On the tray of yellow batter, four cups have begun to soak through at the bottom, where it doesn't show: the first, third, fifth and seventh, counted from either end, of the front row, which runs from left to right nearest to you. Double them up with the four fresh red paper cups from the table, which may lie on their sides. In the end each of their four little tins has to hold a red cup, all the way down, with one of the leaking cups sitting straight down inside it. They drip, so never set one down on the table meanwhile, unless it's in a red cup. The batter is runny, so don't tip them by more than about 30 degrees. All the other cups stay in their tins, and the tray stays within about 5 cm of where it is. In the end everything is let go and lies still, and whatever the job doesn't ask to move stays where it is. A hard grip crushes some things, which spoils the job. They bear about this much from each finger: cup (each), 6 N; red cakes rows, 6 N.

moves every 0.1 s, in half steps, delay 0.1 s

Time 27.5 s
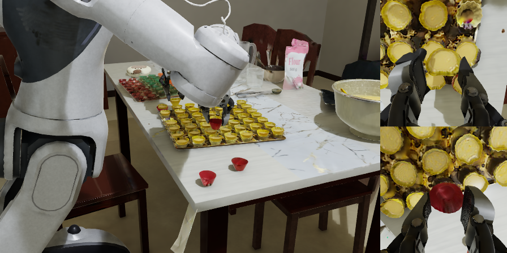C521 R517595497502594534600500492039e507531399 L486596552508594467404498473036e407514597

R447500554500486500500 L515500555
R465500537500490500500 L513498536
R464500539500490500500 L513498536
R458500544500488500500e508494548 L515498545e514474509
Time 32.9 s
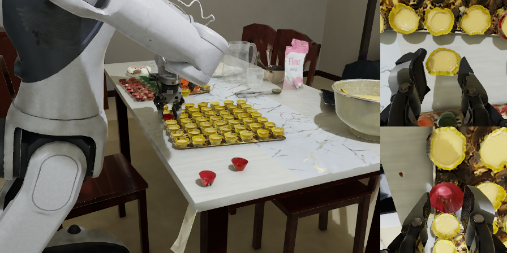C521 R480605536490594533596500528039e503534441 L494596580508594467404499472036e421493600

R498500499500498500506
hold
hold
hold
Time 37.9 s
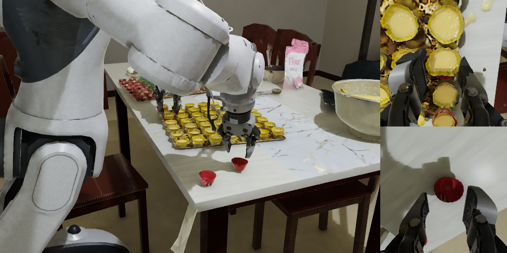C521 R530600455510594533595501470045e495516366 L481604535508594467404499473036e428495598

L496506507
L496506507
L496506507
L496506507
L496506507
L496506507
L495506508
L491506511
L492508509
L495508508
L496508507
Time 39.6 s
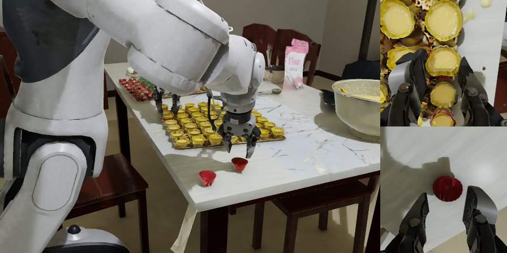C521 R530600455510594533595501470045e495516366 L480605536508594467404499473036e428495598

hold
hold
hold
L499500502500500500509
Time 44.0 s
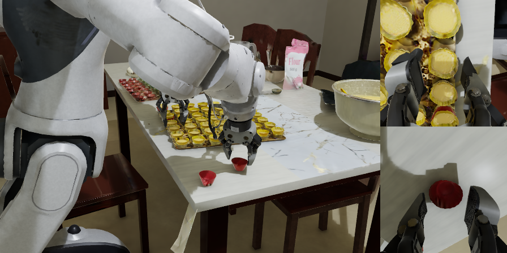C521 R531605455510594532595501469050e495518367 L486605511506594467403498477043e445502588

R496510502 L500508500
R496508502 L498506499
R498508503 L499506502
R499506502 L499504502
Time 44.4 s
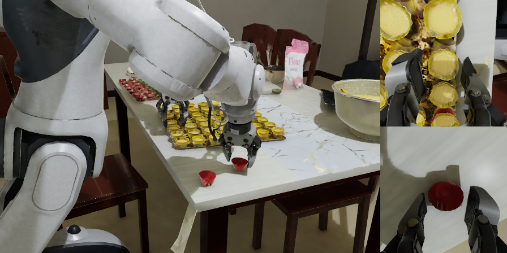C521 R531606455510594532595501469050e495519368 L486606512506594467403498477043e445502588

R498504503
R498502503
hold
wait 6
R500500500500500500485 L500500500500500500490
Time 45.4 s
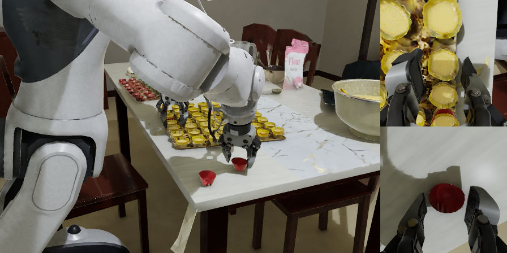C521 R531607455510594533595501470050e495519368 L486607512506594467403498477043e445502588

R500500500500500500485 L500500500500500500490
R500500500500500500490 L500500500500500500493
hold
hold
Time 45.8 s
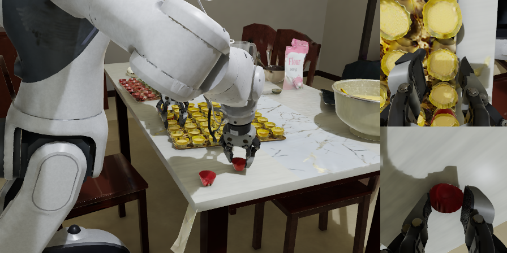C521 R531607455510594533595501470039e495519368 L486607512506594467403498477037e445502588

hold
R500500500500500500507 L500500500500500500507
hold
R500486500 L500488500
R500472500 L500476500
R500454504 L502464501
R499444506499498497500 L503458507
R483452527501490498500 L504462524
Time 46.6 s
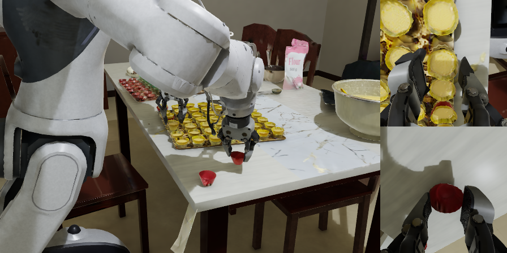C521 R530601456509594532596501470038e495518368 L486602512506594467403498477037e444500590

R469466546501486498500 L504468538
R474480538501490498500 L505482527
R471490543501490498500 L502490530
R462496549500486500500 L499492539
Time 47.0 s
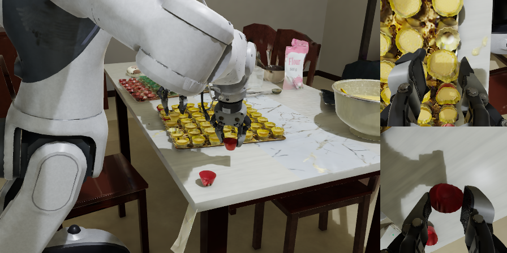C521 R525595462508594533597500477038e497518370 L486597518506594467403498477037e439496593

R449494562502482501500 L503492552e458498521
R471496539500488500500e507524523 L503494533e471504512
R469498537500488500500e506528525 L504496535
R462498549502486501500 L502498549
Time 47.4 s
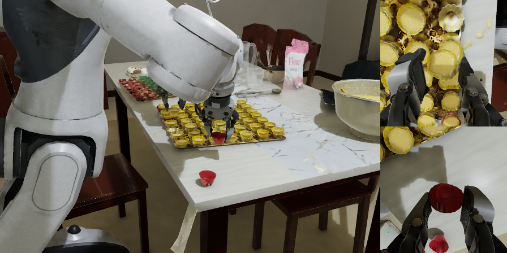C521 R518595471505594533599500487038e500522376 L486596526506594467403498478037e433495596

R452498562502484501500 L506498563
R468498539500490500500 L503498540
R468498539500488500500 L504498538
R463498548500486500500 L502498549
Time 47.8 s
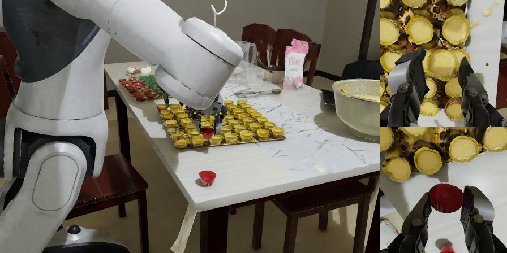C521 R510595481501594534600500496038e502527383 L486596535506594467403498478037e428494598

R453498560502482501500 L506498563
R471498539500490500500 L504498538
R472498537500490500500 L504498538e478506505
R465498549500486500500 L502498549e472504506
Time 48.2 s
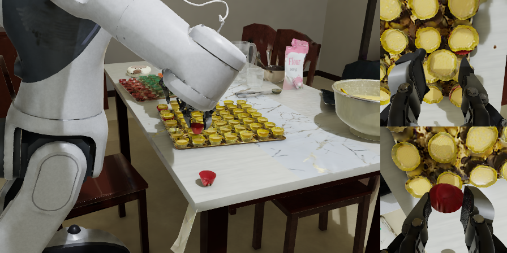C521 R503595490498594534600500505038e504530391 L486596544506594467403498478037e423493599

R453498560500482500500 L506500563
R469498537501488498500 L504500538
R469502537501490498500 L503498537
R466504543500488500500 L502496542
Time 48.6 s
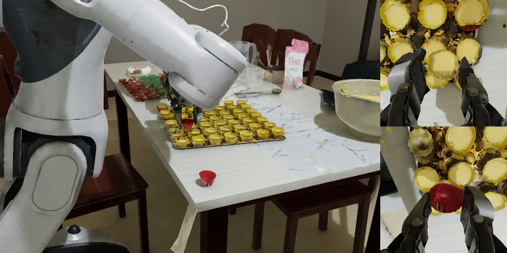C521 R496595499495594534599500515038e506533400 L486596553506594467403498478037e419494600

R462504545500486500500 L506498546
R472504537500490500500e511496542 L505498536
R483502523500494500500e512488529 L505498522
R491502518500494500500 L504496519
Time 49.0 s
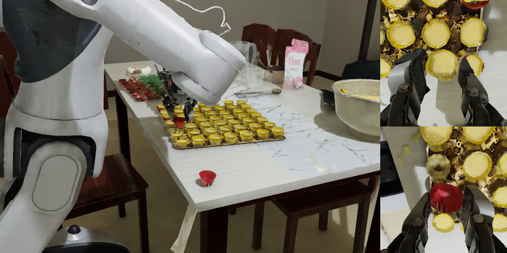C521 R490596506492594533598500522038e507534408 L486596560506594467403498477037e417493601

R489504517 L503496518
R487504518500496500500 L504498519
R489504514 L505498515e504486500
R491504511500496500500 L504496512e507484500
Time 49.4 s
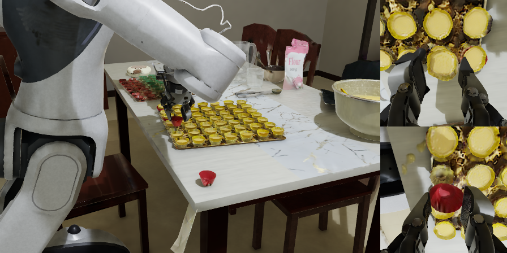C521 R488597510491594533597500525038e508534412 L486596563506594466403498477037e416493601

R492504509e508490514 L503496514
R493504507500498500500e509488513 L504498512
R497502508 L504498509
R496502510500498500500 L504498509
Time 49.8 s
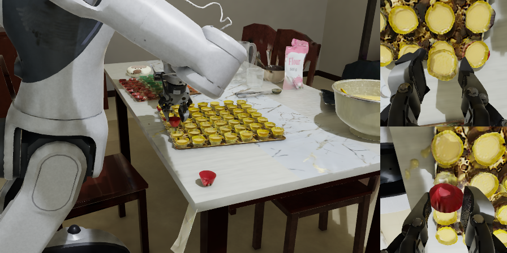C521 R486598511491594533596500527038e508533415 L486596565506594467403498477037e417491601

R496500507 L503498507
L501498506e506488499
Le506488499
L503498502
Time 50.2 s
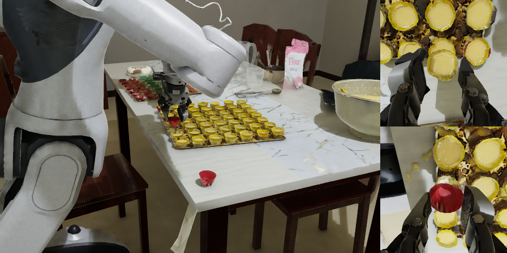C521 R485598512490594533596500528038e508533416 L486596566506594467403498477037e417490601

L506498499
L503498499
hold
hold
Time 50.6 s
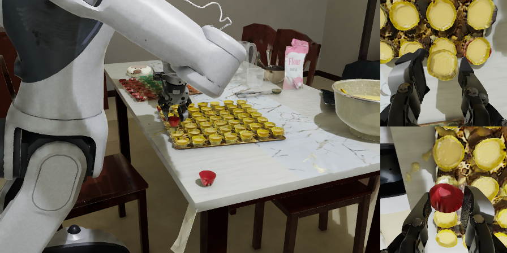C521 R485598512490594533596500528038e508533416 L486596566506594467403498477037e418490601

R498504499
R497510501
R497510501
R498510499
R500510500
R500512500
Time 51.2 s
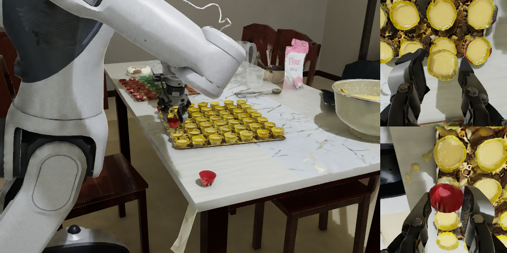C521 R485600512490594533596500528038e508533416 L486596567506594467403498477037e418490601

R500510500
R498510499
R500510500
R500512500e502496504
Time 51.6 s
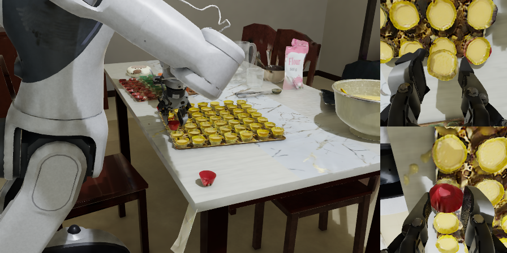C521 R485602512490594533596500528038e508534416 L486596567506594467403498477037e418490601

R500510500
R501508498
R502510501
R502510501
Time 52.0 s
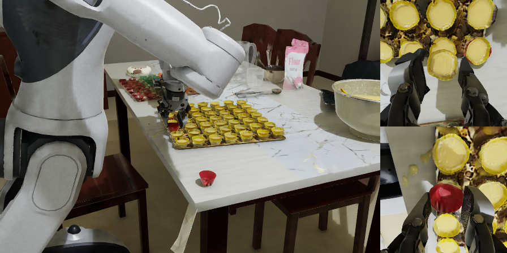C521 R485604512490594533596500528038e508533416 L486596567506594467403498477037e418490601

R498508499
R498506499
R500506500
hold
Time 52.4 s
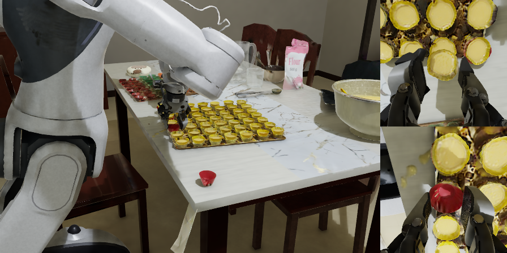C521 R485605512490594533596500528038e508534416 L486596567506594467403498477037e418490601

hold
hold
hold
R500500500500498500514
R500500500500498500507
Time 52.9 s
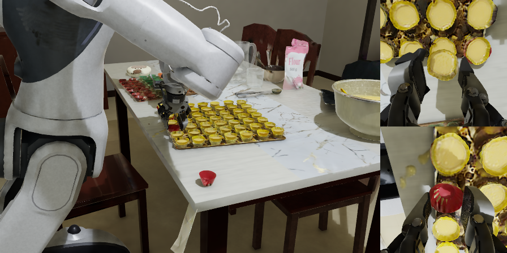C521 R485605512490594533596500528040e508534416 L486596567506594467403498477037e418490601

hold
hold
hold
hold
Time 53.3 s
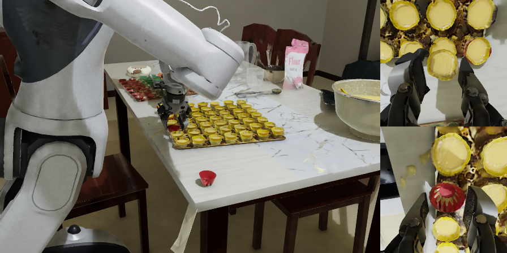C521 R485605512490594533596500528046e508534416 L486596567506594467403498477037e418490601

hold
R500482500
R500462500
R509460478501506498500 L502500475
R520470453501512498500 L500500451
R525488433498514499500 L498500432
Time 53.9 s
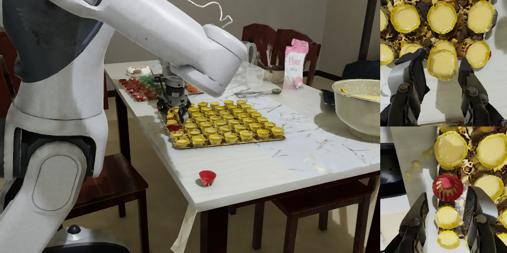C521 R485599510491594533596500526046e509532413 L486596564507594467403499476037e418490601

R526494429500516500500 L498500432
R525498426500516500500 L497500430
R517500454500510500500 L496502457
R517500454500510500500 L496502457
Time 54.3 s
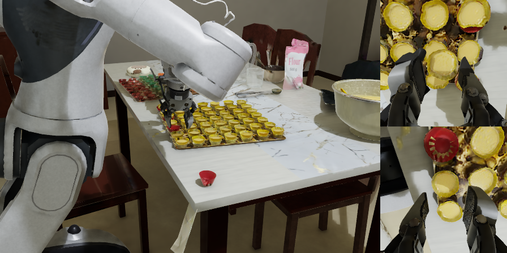C521 R490598497494594534599500517046e508529399 L486596551507594467403499477037e422490600

R520498442500514500500 L499502445
R527502427498518499500 L496500427
R527500427500516500500e468488423 L497500430
R523500425499516502500e463486423 L497500430
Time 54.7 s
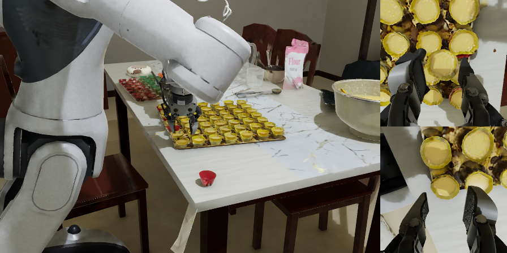C521 R494598485498594534600500508046e505526388 L486596540507594467403499476037e427491598

R523502425499518502500 L497500430
R523500425498516499500 L497504430
R525500423498516499500 L497506430e534528484
R526500424500518500500 L495508429e533532481
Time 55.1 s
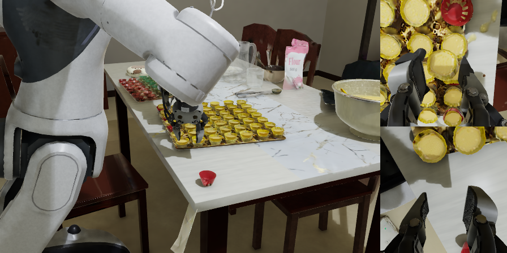C521 R498598471501594535600500497046e498522374 L487596526507594468403499476037e435493595

R525502423498518499500 L496508439
R525500423497516501500 L496510450
R525500423499516502500 L499510457
R527502423498516499500 L498512470
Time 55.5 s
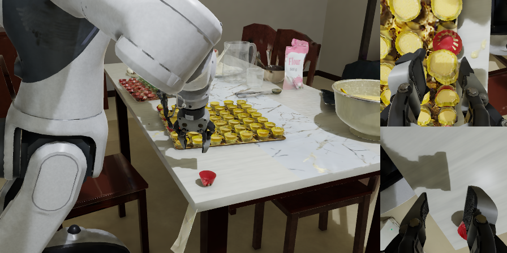C521 R503598457504594535599501486046e491514362 L486598515507594467403499477037e441497592

R523504425498516499500 L500514486
R520502435498514499500 L501514494
R513502449497510501500 L499510494
R509504459499508502500 L499510497
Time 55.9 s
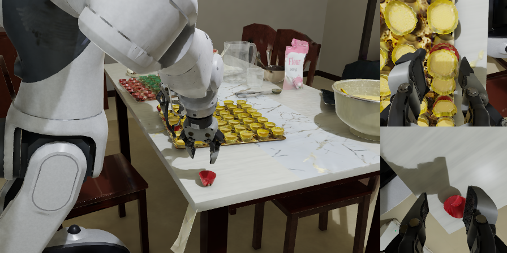C521 R507599444508594534597500476046e484506355 L486600512506594467403498477037e443499590

R511506464500508500500 L500510500
R510506466498508499500 L500510500
R505504473497506501500 L500508500
R505504477 L500508500
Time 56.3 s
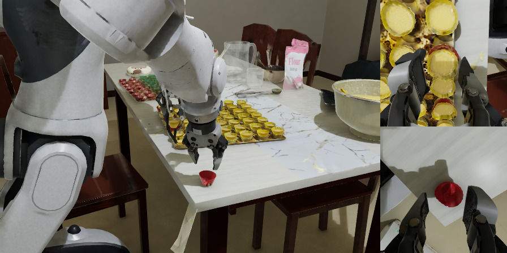C521 R509599438510594533596500472046e480503353 L486601512506594467403498477037e444500590

R503502483500504500500 L500506500
R501502491 L500508500
R499502494 L501512498
L500512500
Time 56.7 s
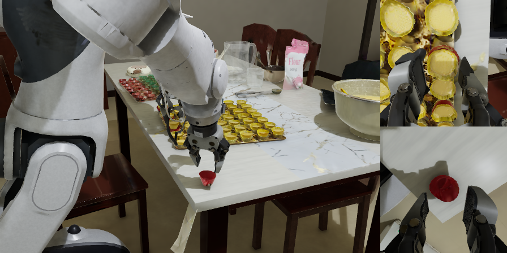C521 R510600436511594533595500470046e479501352 L486602512506594467403498477037e444501590

L500510500e496514500
L500510500
L500510500
L502510501
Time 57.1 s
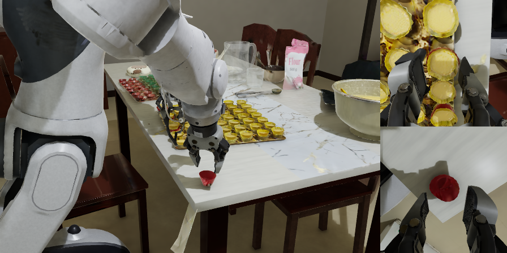C521 R510600436511594533595500470046e479501352 L486604511506594467403498477037e444503589

L502506501
hold
hold
hold
L500502500500500500514
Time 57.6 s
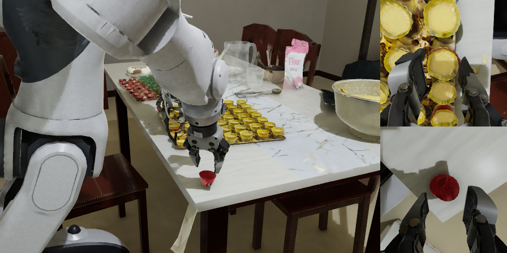C521 R510600436511594533595500470046e479501352 L486605512506594467403498477037e444503589

L500502500500500500508
hold
hold
hold
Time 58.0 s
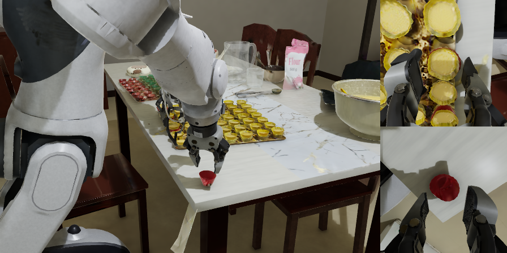C521 R510600436511594533595500470046e479501352 L486605512506594467403498477045e444503589

hold
L500486500
L500472500
L510470473
L517478450
L519488432501504498500
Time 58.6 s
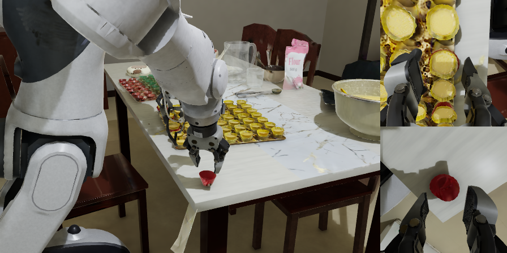C521 R509600436511594533595500470046e479501352 L487601508506594467403498477045e445502588

L520498437
L517500442e528530466
L513500456e519528474
L509500470
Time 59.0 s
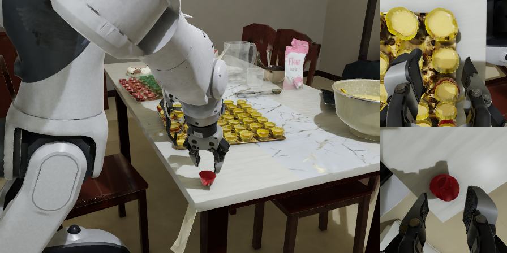C521 R509600436511594533595500470046e479501352 L491600497506594468402499478045e453506581

L508502476
L508504479
L504502479
L503502483500502500500
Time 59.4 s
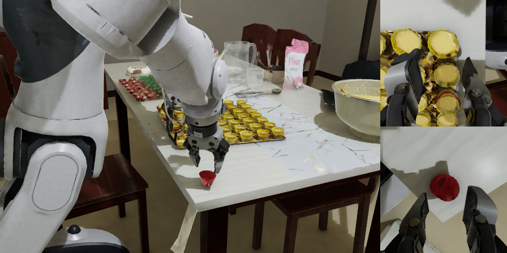C521 R509600436511594533595500470046e479501352 L492601491506594467402499478045e456508577

L505502484
L506502487
L504500486
L504500486
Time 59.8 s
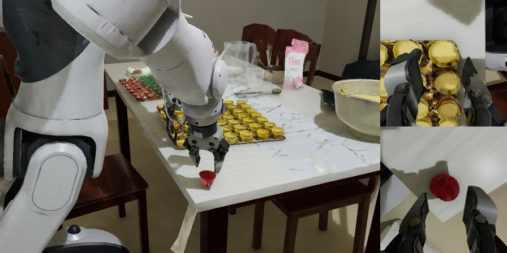C521 R509600436511594533595500470046e479501352 L493601488506594467402499479045e458509575

L503500492
hold
hold
hold
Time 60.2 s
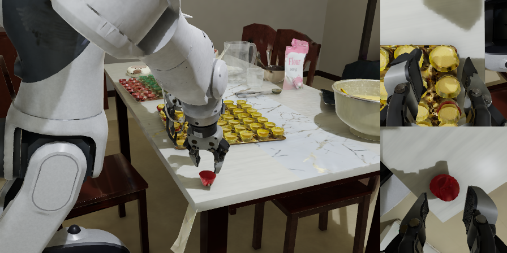C521 R509600436511594533595500470046e479501352 L493601487506594467402499480045e459510574

R499504502500500500505 L500502500
R497508505500500500505 L500506500
R496510507 L498506499
R497506505 L498506499
R499508502 L500506500
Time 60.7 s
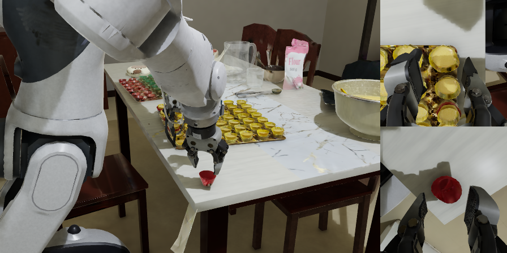C521 R509601436511594533595500470050e479502352 L493602487506594467402499479045e458510574

R502510501 L500508500
R500512500 L498510499
R499510502 L498508499
R499510502 L500506500
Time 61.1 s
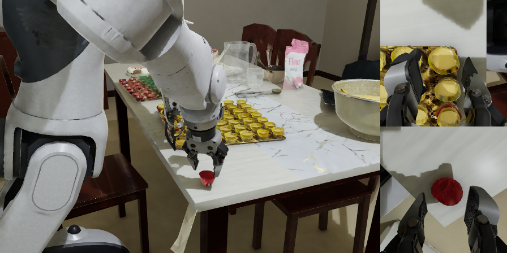C521 R509603436511594533595500470050e480503352 L493604487506594467402499479045e458511573

R502510501 L500508500
R502512501 L498508499
R502510501 L498506499
R499510502 L498506499
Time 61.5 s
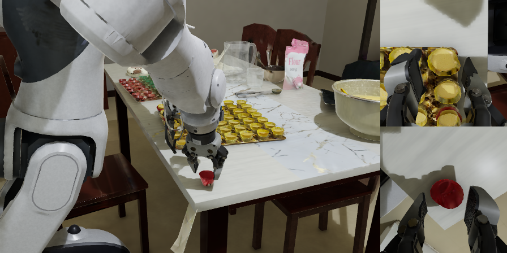C521 R509604436511594533595500470050e481504353 L493605487506594467402499479045e458511573

R499510502 L500508500
R499510502 L500508500
R502508501 L498506499
R502508501 L498506499
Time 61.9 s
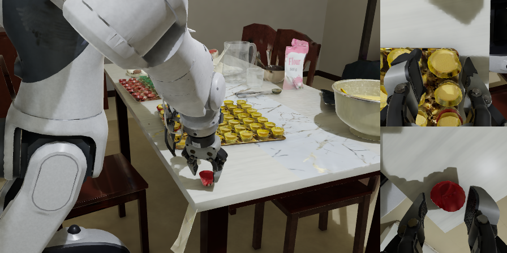C521 R509606436511594533595500470050e481505353 L494606487506594467402499479045e458512573

R500504500 L498504499
hold
hold
hold
R502500501500500500487 L500500500500500500488
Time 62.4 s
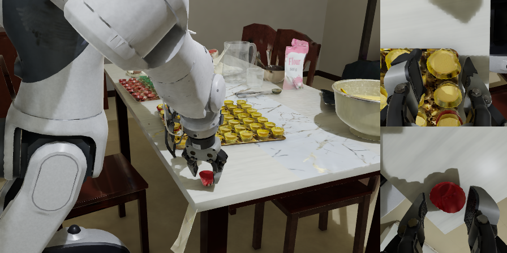C521 R509607436511594533595500470050e481505353 L493607487506594467402499479045e458512573

R502500501500500500487 L500500500500500500488
R502500501500500500491 L500500500500500500492
hold
hold
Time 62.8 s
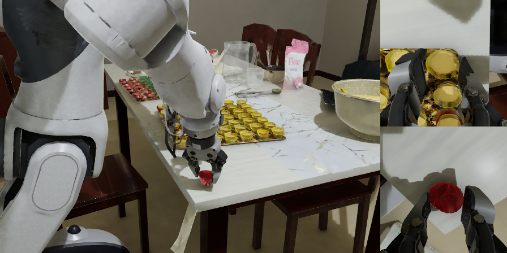C521 R509607436511594533595500470040e481505353 L493607487506594468402499479036e458512573

hold
R500500500500500500507 L500500500500500500507
hold
R500486500 L500486500
R500472500 L500474500
R501456506 L502458504
R498448511 L501452510
R492456535501506498500 L498460534
